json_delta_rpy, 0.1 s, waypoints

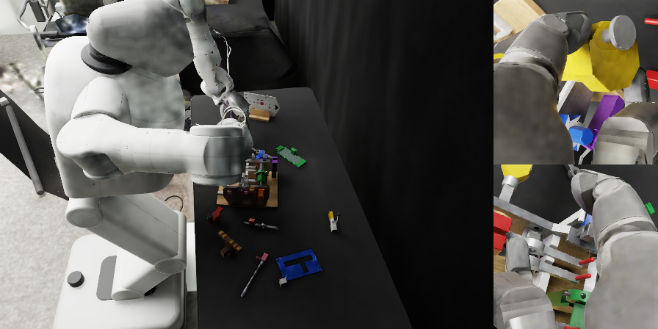R 321 53 182, -2 90 -43, 26 42 87, 47, tips -51 -67 200, -48 -125 200, -24 -78 97, -5 -82 91, 16 -87 80. L 344 268 77, -13 -36 -92, 99 -14 -8, 35, tips -47 73 197, -46 119 198, -25 77 99, -5 79 94, 14 83 85. Camera 259 -829 1058, 8 68 -73, 99 -12 0

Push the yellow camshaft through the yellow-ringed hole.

{"right": {"position": {"x": -0.2, "y": -0.8, "z": 0.0}, "rotation": {"roll": 0.3, "pitch": 0.1, "yaw": -0.1}, "grip": 0.53, "thumb": {"thumb_x": 0.3, "thumb_y": -0.5, "thumb_z": -0.1}, "index": {"index_x": 0.4, "index_y": 1.0, "index_z": -0.1}}, "left": {"position": {"x": -0.9, "y": -6.3, "z": 0.8}, "rotation": {"roll": 0.0, "pitch": 0.4, "yaw": 0.5}, "grip": 0.00, "thumb": {"thumb_x": -0.3, "thumb_y": -0.8, "thumb_z": 0.2}, "index": {"index_x": 0.2, "index_y": -0.6, "index_z": -0.1}}}
